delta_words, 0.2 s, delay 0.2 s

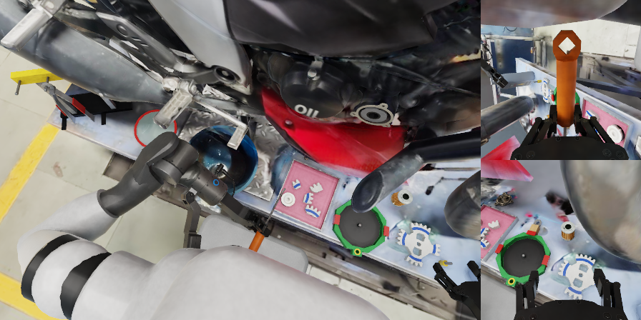R 482 698 -29, -5 58 81, 100 2 5, 72. L 51 699 48, 70 50 -50, -49 85 16, 20. Camera 904, 0 95 30, 100 0 0

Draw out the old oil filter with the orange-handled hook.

L right 8 up 7 near 5 tipaway 3 cw 5 tipright 1 close 20
